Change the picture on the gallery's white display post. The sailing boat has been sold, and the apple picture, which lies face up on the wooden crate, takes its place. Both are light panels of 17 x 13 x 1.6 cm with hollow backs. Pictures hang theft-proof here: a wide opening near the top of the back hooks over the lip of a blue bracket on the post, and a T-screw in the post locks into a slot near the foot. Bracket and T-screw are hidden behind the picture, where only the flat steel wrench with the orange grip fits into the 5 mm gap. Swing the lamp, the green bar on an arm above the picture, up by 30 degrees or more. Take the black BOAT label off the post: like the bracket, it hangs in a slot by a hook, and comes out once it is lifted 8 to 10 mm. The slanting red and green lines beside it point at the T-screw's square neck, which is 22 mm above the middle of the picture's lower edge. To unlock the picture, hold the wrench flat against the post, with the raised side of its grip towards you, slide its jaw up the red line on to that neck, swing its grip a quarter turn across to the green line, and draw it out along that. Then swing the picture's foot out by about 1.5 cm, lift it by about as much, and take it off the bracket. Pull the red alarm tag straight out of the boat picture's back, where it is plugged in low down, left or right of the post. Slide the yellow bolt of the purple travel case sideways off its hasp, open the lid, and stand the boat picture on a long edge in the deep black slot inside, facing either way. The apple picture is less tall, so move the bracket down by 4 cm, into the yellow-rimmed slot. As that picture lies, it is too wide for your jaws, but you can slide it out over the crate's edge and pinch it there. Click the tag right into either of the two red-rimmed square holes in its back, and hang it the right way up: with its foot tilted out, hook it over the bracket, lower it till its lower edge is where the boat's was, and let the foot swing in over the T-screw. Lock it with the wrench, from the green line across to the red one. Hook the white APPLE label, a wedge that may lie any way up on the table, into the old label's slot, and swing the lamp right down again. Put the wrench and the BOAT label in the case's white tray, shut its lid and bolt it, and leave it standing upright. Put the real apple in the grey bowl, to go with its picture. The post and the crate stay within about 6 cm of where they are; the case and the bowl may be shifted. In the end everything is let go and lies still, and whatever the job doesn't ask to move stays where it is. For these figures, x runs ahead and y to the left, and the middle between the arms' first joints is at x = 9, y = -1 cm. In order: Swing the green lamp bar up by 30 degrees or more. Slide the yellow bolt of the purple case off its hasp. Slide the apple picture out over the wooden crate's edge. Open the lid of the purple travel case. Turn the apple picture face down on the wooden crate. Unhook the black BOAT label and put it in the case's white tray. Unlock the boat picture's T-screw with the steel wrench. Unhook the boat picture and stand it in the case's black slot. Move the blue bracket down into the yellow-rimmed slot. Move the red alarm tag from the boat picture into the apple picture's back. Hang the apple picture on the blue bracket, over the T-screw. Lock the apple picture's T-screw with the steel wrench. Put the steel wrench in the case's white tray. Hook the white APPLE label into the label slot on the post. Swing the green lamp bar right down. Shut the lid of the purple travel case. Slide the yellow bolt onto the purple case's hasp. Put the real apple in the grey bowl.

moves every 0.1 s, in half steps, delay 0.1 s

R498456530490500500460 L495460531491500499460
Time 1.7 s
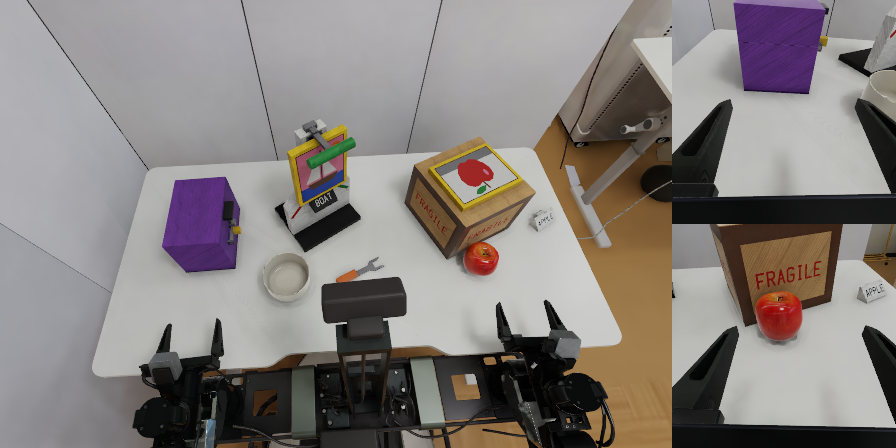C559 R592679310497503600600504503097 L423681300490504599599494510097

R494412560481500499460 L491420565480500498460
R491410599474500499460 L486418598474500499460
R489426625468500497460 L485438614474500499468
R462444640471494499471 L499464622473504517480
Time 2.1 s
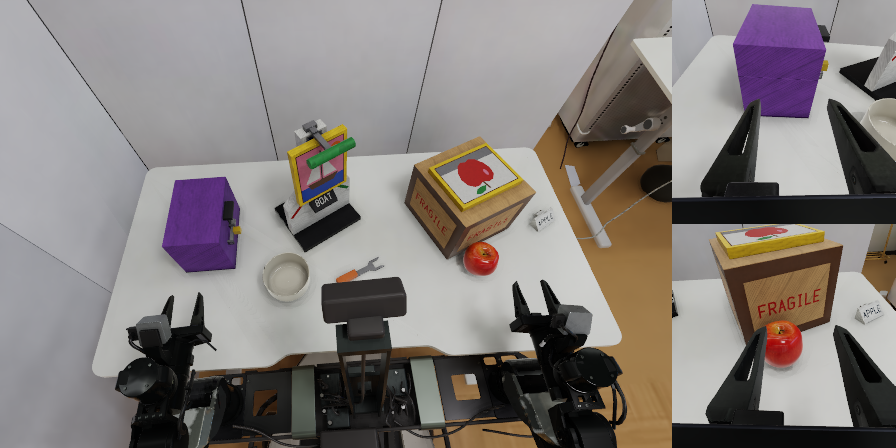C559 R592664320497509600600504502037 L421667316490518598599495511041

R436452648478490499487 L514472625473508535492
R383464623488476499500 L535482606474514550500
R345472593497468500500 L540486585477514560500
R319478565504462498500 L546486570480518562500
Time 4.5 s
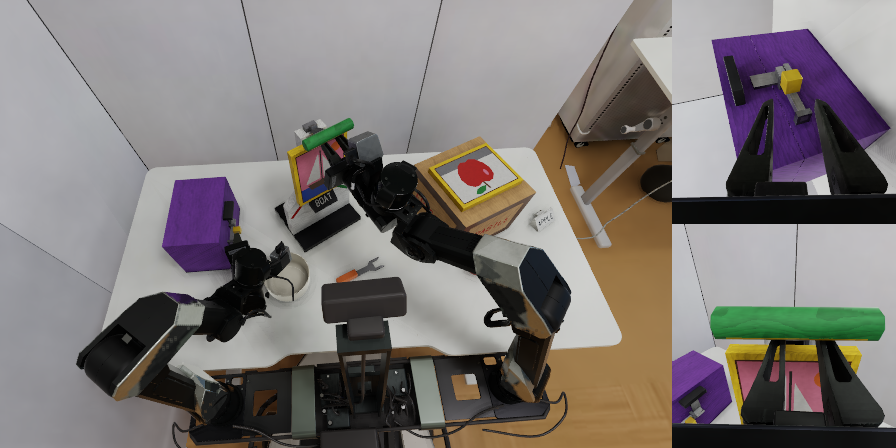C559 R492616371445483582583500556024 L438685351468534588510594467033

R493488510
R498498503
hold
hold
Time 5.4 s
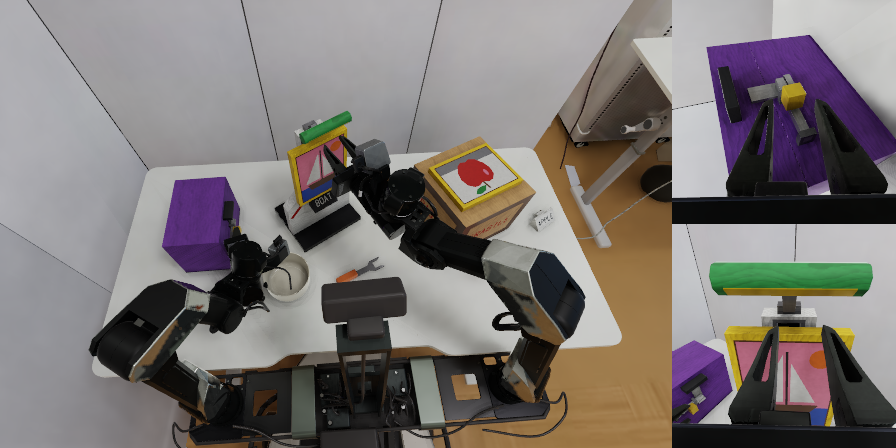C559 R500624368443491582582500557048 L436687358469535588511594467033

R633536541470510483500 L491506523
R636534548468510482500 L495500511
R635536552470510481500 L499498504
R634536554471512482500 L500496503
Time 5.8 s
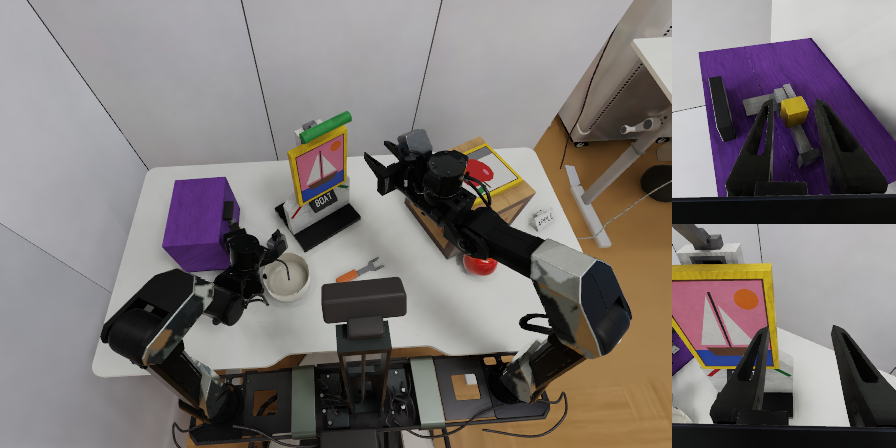C559 R522634375446518582584502555050 L435688360468535588511594467033

R633542555470512481500 L500496503
R631546557468510480500 L500496503503498500467
R630548559468510480500 L502496501503498500467
R631556561468512480500 L502498501500500500481
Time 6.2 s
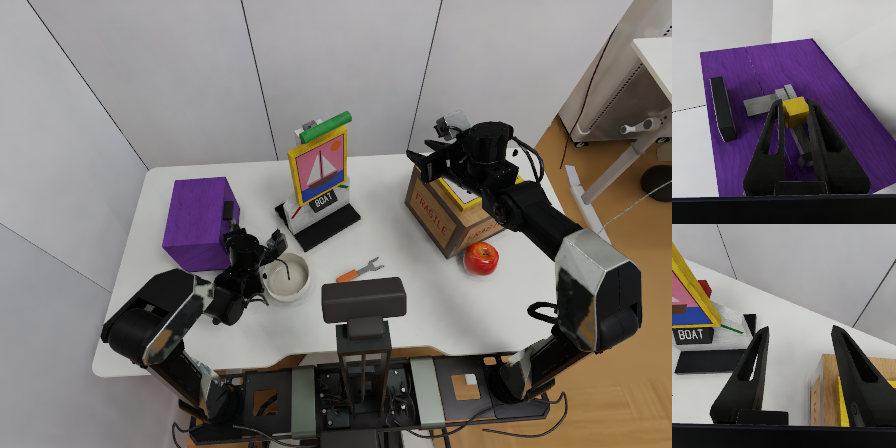C559 R545642384453542577586501552050 L435688360468534588511594467020

R629560560466512478500 L500498500500500500482
R628562562465510480500 L502498501502500501482
R624566564465510480500
R575558556477510488500
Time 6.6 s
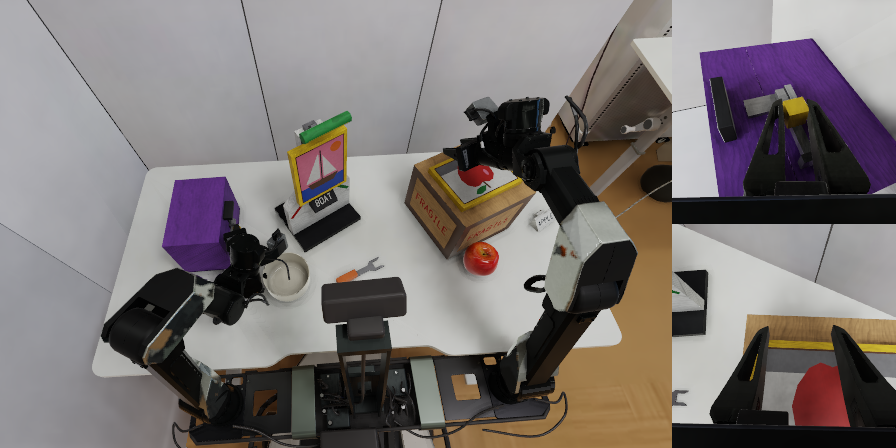C559 R568651392464564568588499547050 L435688361468534588511594468020

R526550546488506496500
R498534523 L500498490
R496514509 L502498480
R496502502 L503502475
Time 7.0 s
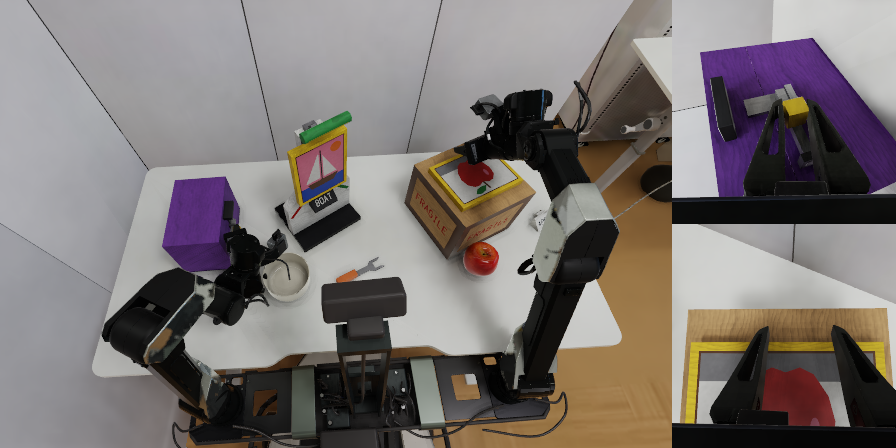C559 R572657398467568566589500545050 L435688359467534588511594468020

L503502475
R497502498 L503502475
R497502498 L503502475
R497500498 L502502484
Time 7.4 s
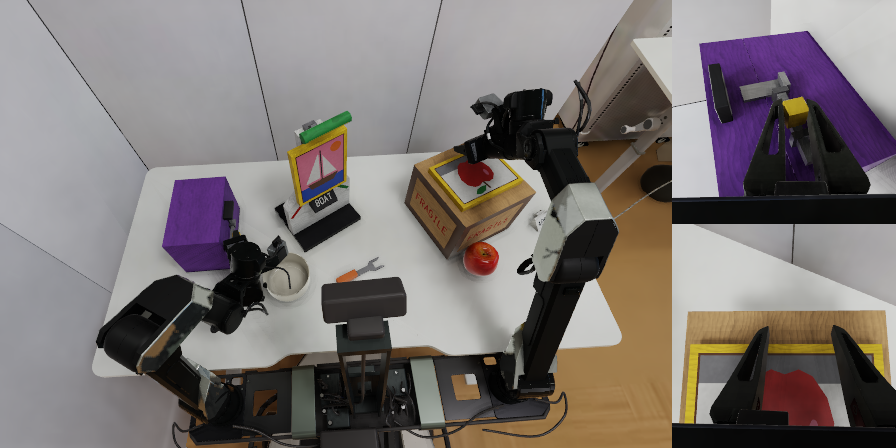C559 R572657399467568566589500545050 L436688355467534588510594468020

L501502491
L501502496
L501502496
L501502496
L501502496
L500502497
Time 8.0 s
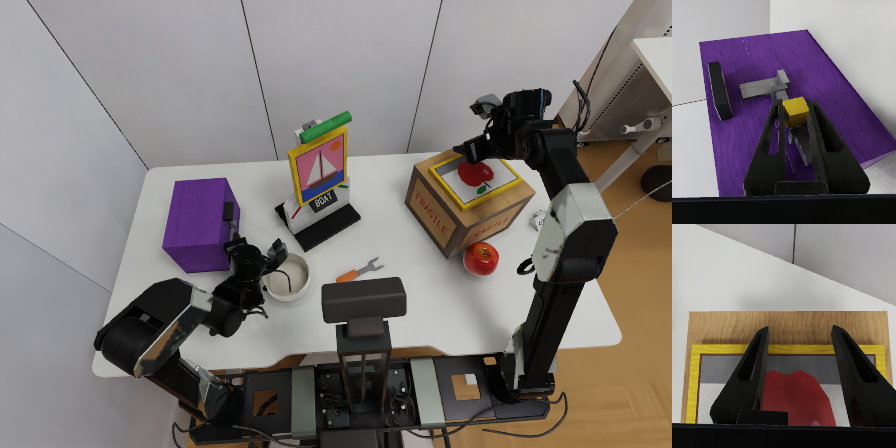C559 R571657398467568566589500545050 L436688355468534588510594468020

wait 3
R483510510 L498500499498500499514
R467520518 L500500500498500499512
R468532517 L500500500499500502509
R481546509
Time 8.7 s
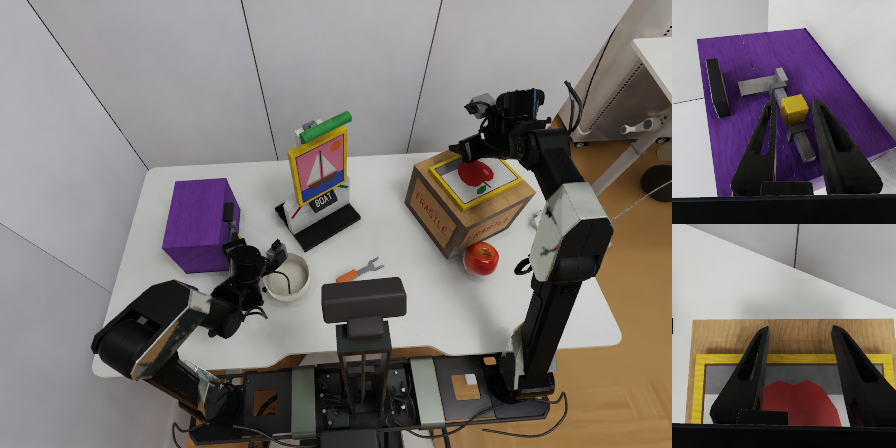C559 R568659400467567566589499545050 L436688354468535588512594468030

R504536491497498500500
R516518477
R524496466 L511480481503494500492
R529494459 L521460461506490502492
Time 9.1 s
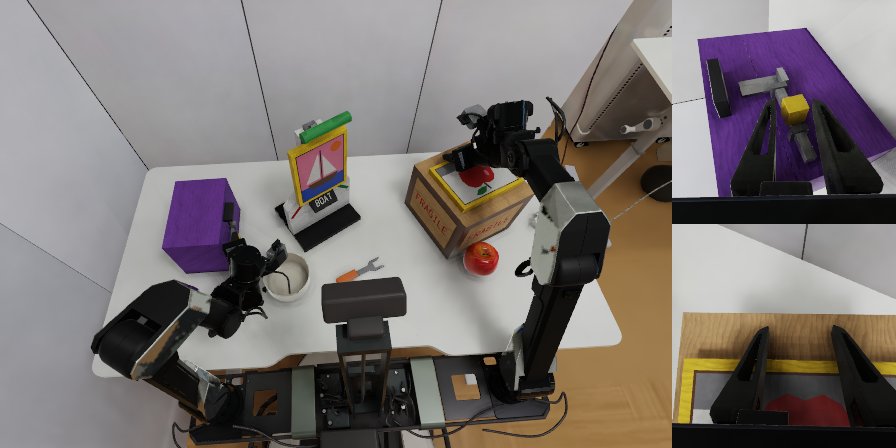C559 R568664398466568565588500547050 L435688353465534587511594467027

R530496455 L524426497517474507495
R530496455 L515406540526456511500
R530498455 L508440555518470506500
R530500455 L499482543504490501500
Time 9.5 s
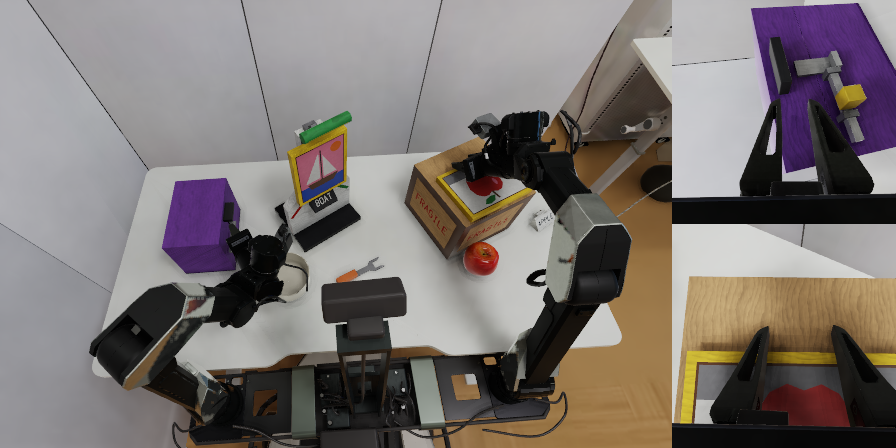C559 R572663390465567566588500547050 L438673356445521581512598483023

R530502455 L490502520
R531502453 L493500510
R522504469
R513506485
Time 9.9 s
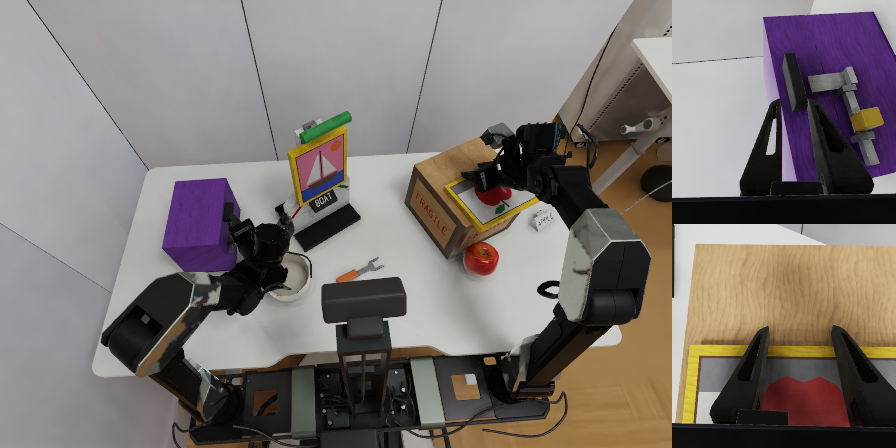C559 R576663383465566566588499547050 L437673358444521580512598483023

R508506496
R507508497
R507508497
R507508497
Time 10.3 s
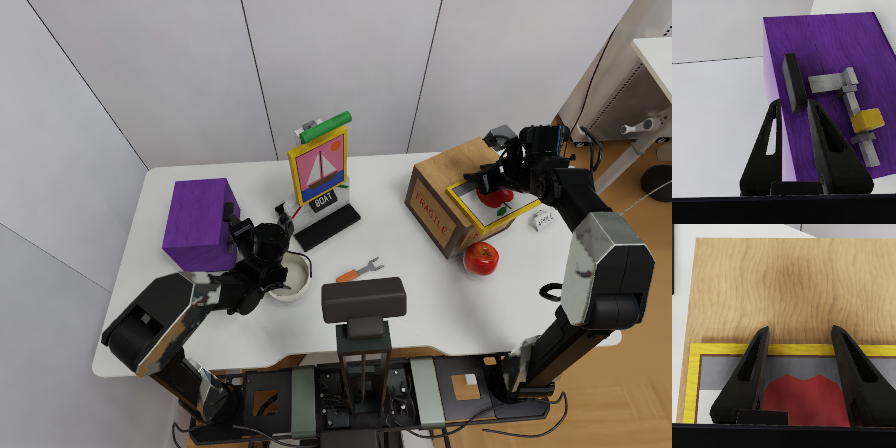C559 R576663383465566566588499547050 L437673358444521580512598483023

R507508497
R504506498
R504506498
R501506498
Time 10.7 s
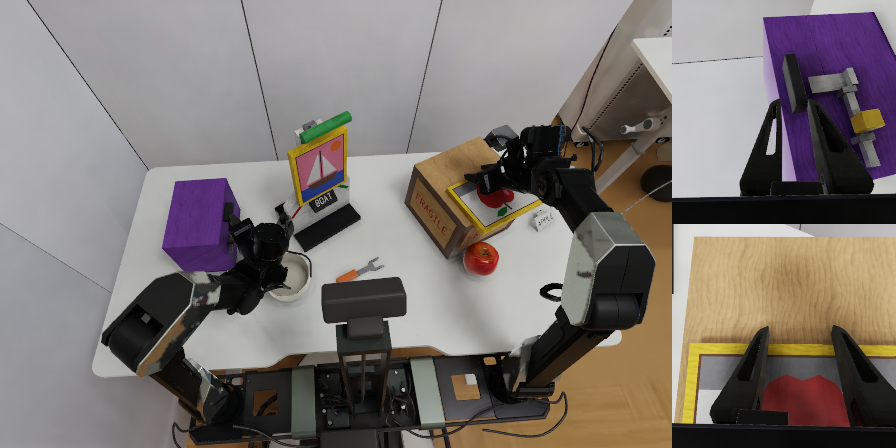C559 R577663383465567566589500547050 L437673358444521580512598483023

R501506498
R501506498
R501506498
R501506498
R501506498
R498482503 L489506512
R494458508 L477514525500502503500
R506436492513494489492 L467504526503500492500
R516416477531486478492 L462492519504496481500
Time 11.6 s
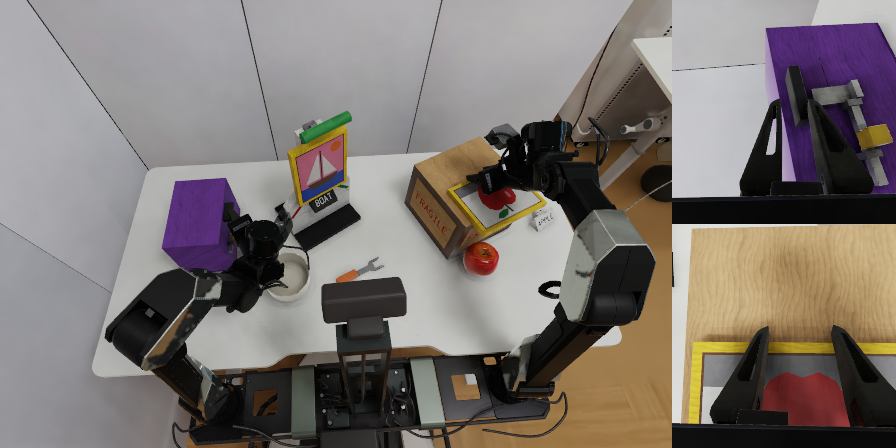C559 R578661381468571563588498547047 L434675362446521581513598483022

R531420446546480467495 L460458508508496464500
R538426426558476460500 L460428501514496449500
R541436411562476458500 L450414494518494444500
R540434406563476459500 L443414494518492444500
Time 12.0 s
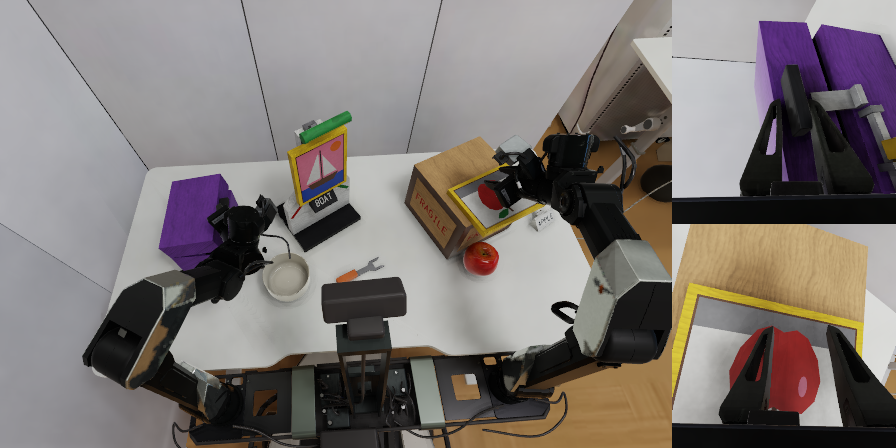C559 R585654370475560576574461555042 L428667364454533582543589488022

R542436407562476458500 L435428491516492443500
R545440409563478457500 L428434490515490444500
R547454420564480455500 L419444489514488446500
R550470430563482454500 L417452490512488445500
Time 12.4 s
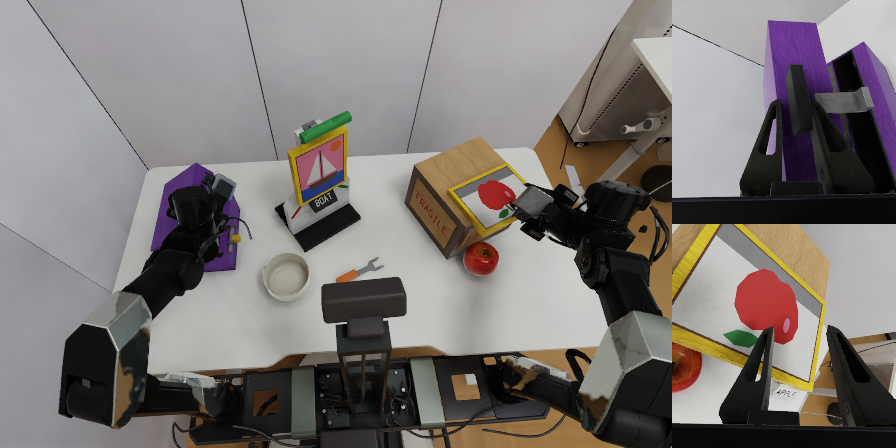C559 R593649354473538588546424547042 L417656363467542585576565497022

R552502448558482453500 L412466489510486445500
R553526467556484452500 L409476489510484445500
R553564491553484454500 L407488490507484446500
R549588508551482453500 L405496489507486446500
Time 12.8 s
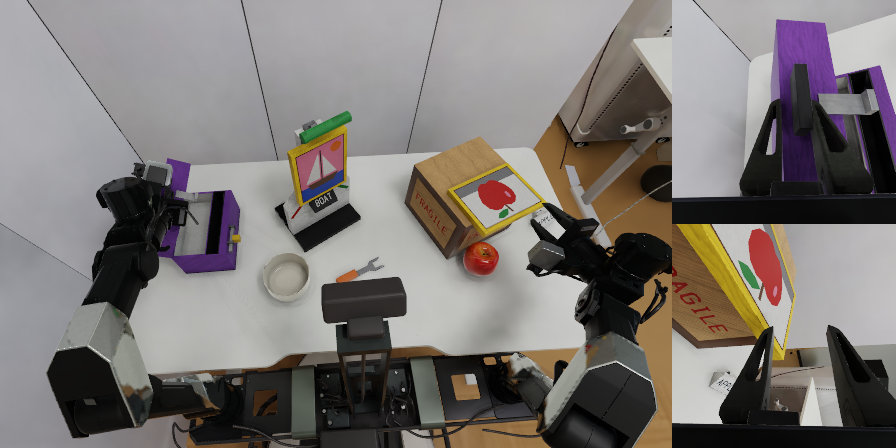C559 R601654347468515594515403521042 L402650361481547586596529505022

R527574524537484465500 L407510490503486444500
R511560533529486474500 L407518490501486444500
R501542526517488483500 L415526491501490447500
R496526517510490490500 L420532492501492447500
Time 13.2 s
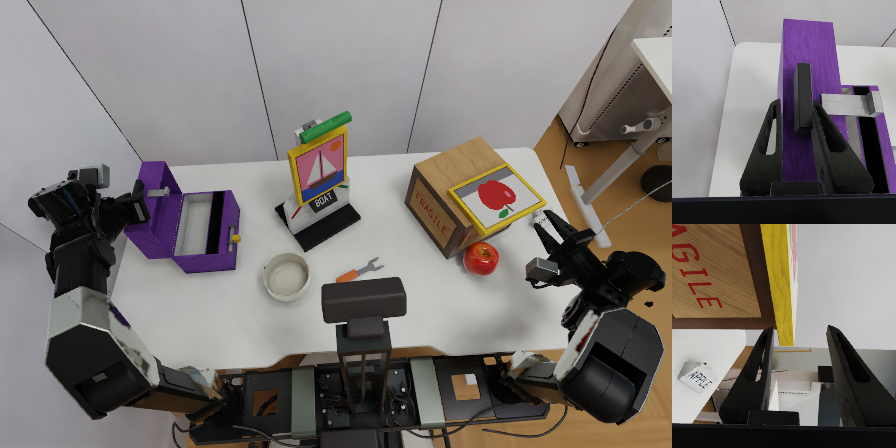C559 R605662351466506594500400507042 L387652360496549587599490511022

R491508509505494496500 L441528493499494460500
R492490504506494495500 L457522494499494474500
R492484501506494495500 L482512497499498487500
R493482503506496495500 L495504497
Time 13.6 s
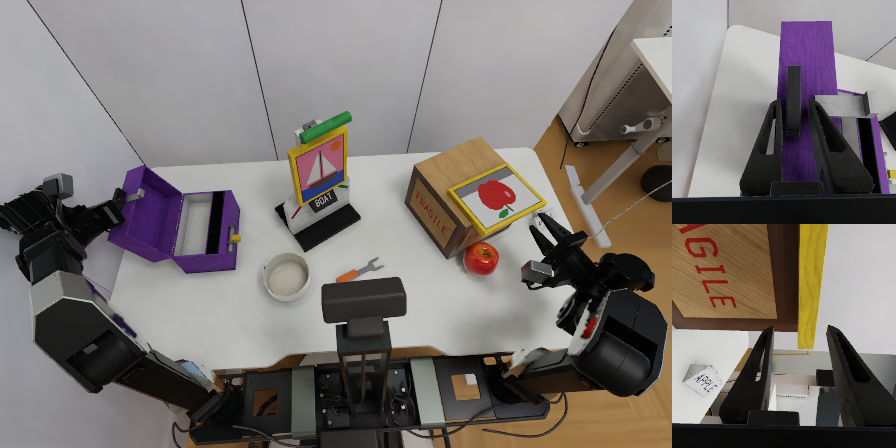C559 R605666351465507593501400508042 L378657359504549587594470513022

R493480503507496493500
R494484501506496495500
R497488500505498496500
R497494500
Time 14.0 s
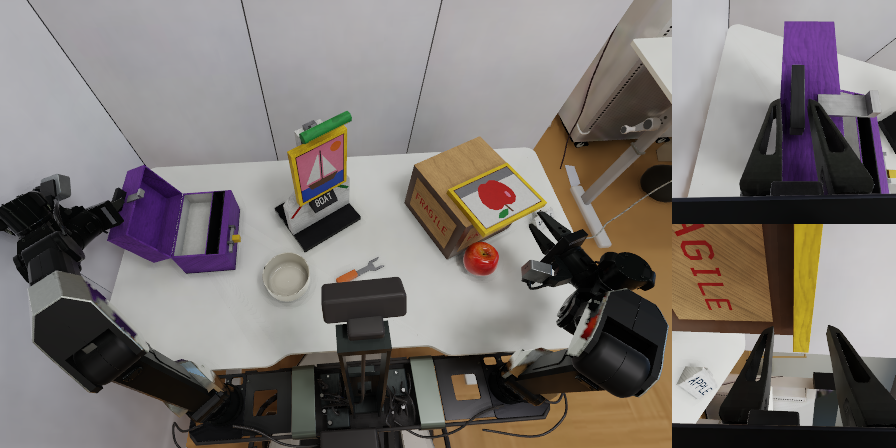C559 R604664352463506593499400506042 L378657359504549587594470513022

hold
hold
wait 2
R496500519 L501484474
R490500537501502498500 L503468448502500501500
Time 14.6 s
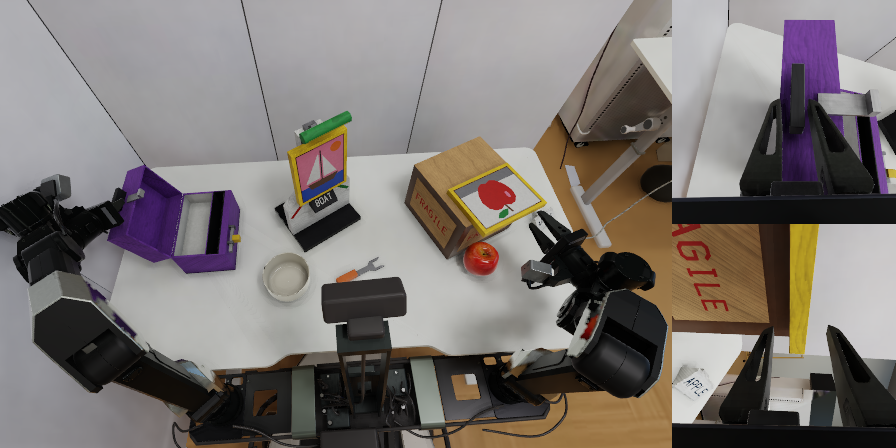C559 R604663352464505593498400504042 L379657358505550586594468513022

R484502543 L541460439504496508540
R479508539 L583462446506492512540
R483508530 L620474456506494512540
R487508522 L630482463506494512534
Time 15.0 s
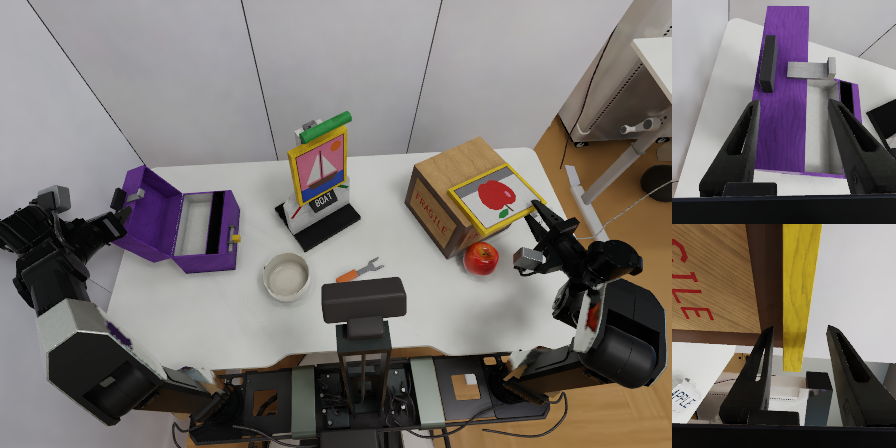C559 R601663359465504594497400503042 L390650347496548588594473518066

R493506513 L638494476508496513522
R498504506 L643502486511498513509
R500502503 L646518499509500511500
L648528510506500512500
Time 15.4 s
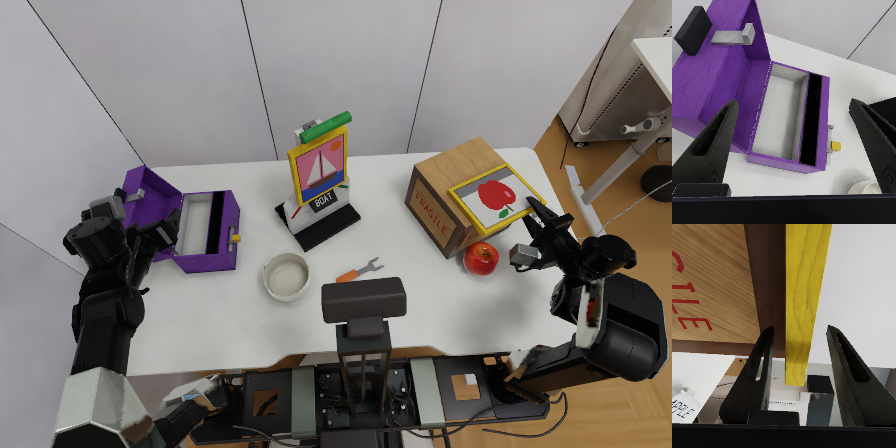C559 R600663361464504593497400504042 L413649344484542590594480526088

R500502503500500500460 L653536516505500513500
R502504501499500502460 L662538517506498516500
R502504501499500502472 L668540519506498516500
R500504500500500500484 L671540519507500517500
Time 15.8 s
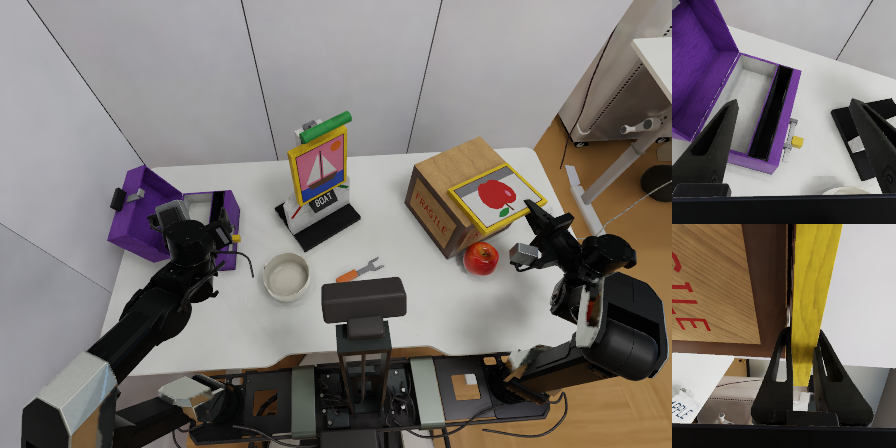C559 R600663361464504593497400503016 L436654347472535590593486534088

R500504500500500500485 L661544522504502518500
R500502500500500500485 L641542522504498515500
L634544529502496514500
L629550533502494514500
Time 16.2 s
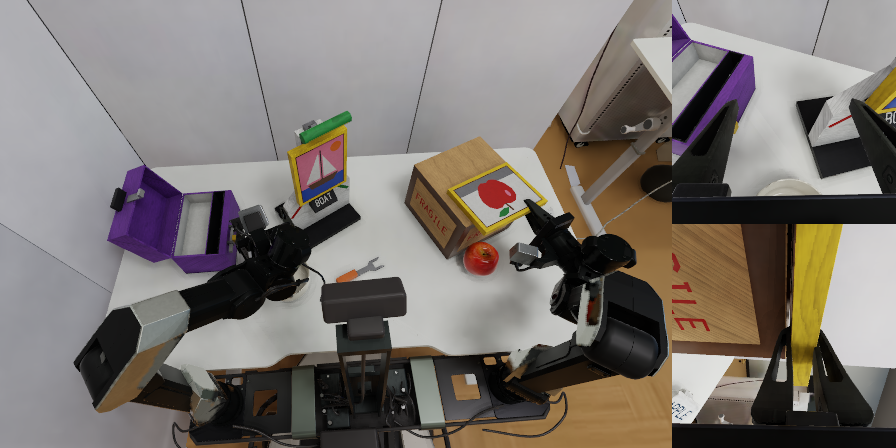C559 R600663361464504593497400503016 L463661352466529590593493537088

R498482499498500503490 L623554541503494512500
R497460498 L620558546503496512500
R482440494490506535490 L613558549503496512500
R464424492485512563490 L609560551503494510500
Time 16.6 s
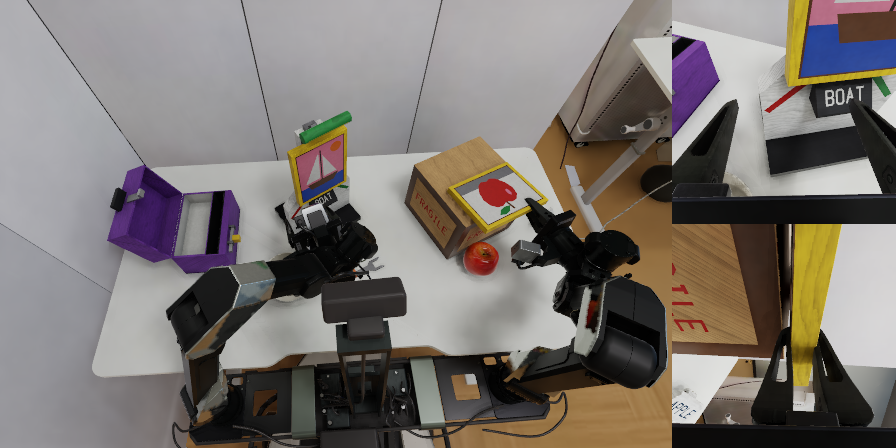C559 R601661361467507594511401512016 L484671361460523589591498542088

R448420487486512571490 L563544545501496506500
R442420485489510571490 L522528538
R438430483490510572490 L496506519
R437436485491510575490 L491500509
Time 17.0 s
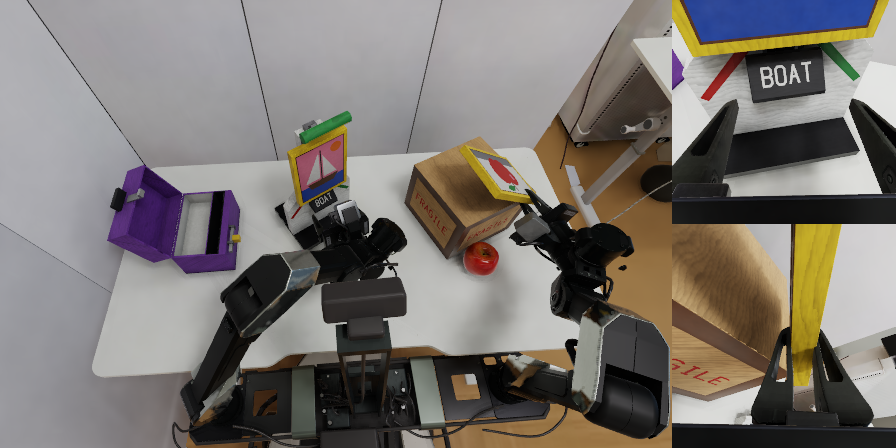C559 R594652361477506597564426520016 L492677368458522588590500543088

R436446483493508576490
R436452483493506576490
R436462483493506579490
R437464485495506580490
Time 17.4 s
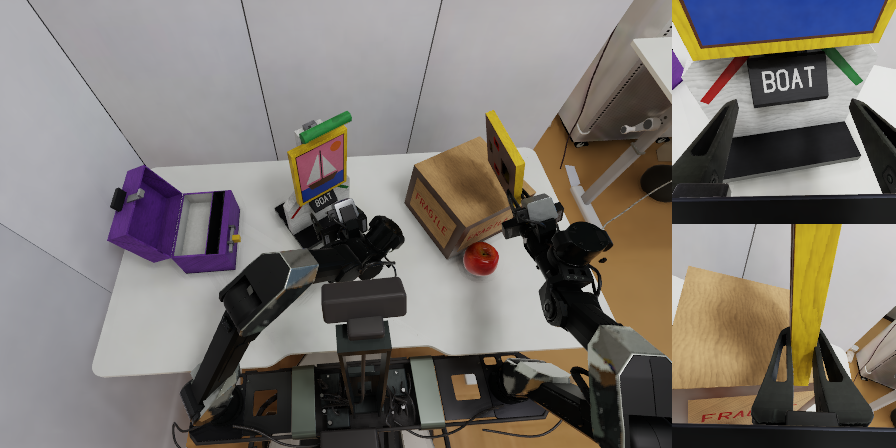C559 R585647359486506599596475515016 L492678368458522588590501543088

R436474486496506581490
R437480489496506581490
R434490490497506579490
R435498491499506580490
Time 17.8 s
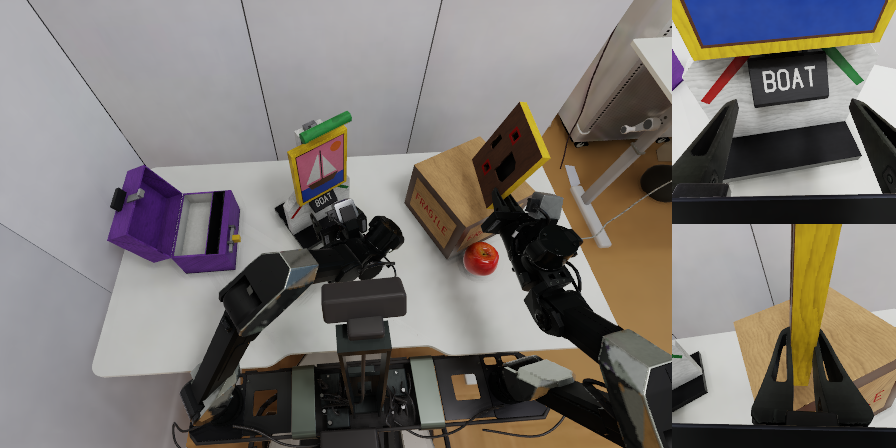C559 R577646357495504600594534504016 L492678368458522588590501543088

R435508491498506582490
R438518490498506582490
R438524490500506576490
R440528491499506573490
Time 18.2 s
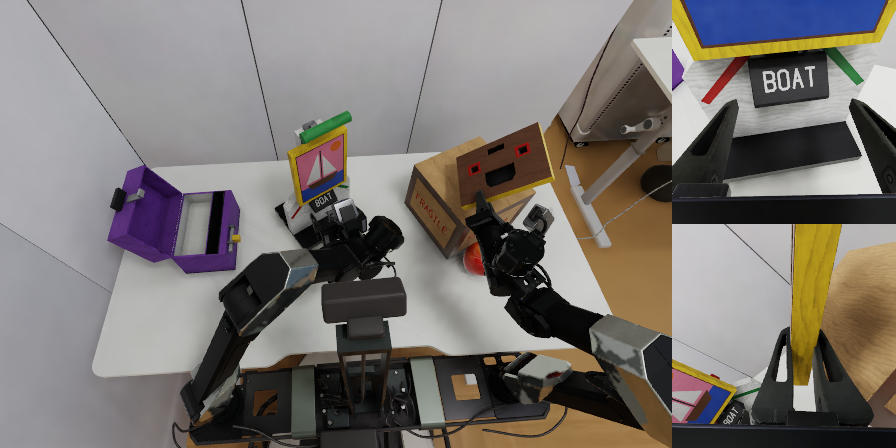C559 R568648356502503600558581497016 L492678368458522588590501543088

R445532495501504567490
R449530496503504561490
R455534495503506558490
R455534495501506557490
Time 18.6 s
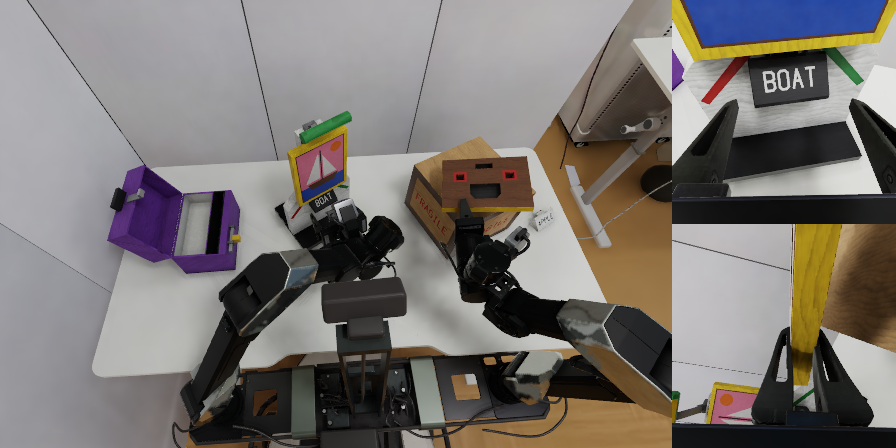C559 R561654355507503600514599496016 L492678368458522588590501543088

R468522497501502533490
R481510499500498507490
R494498501
R498494499
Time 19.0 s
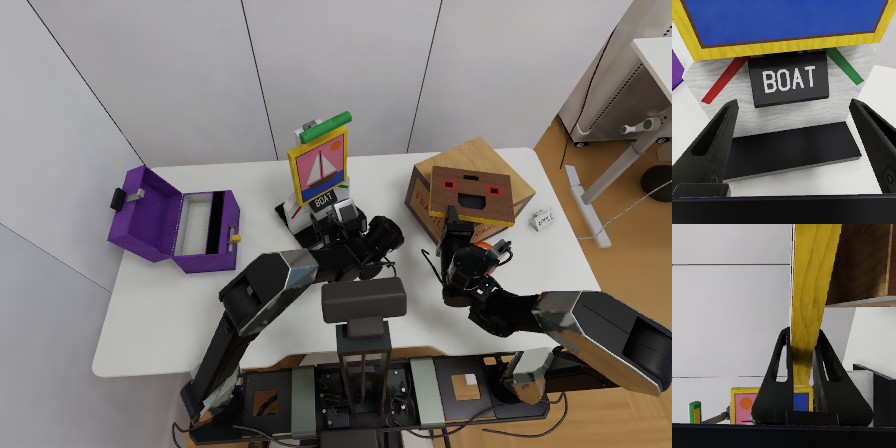C559 R557658355508505600500600495016 L492678368458522588590501543088

R498494499
R498494499
R500494500
R500494500
R500494500
R500496500
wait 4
L493498510500490500500
L485496521501482498500
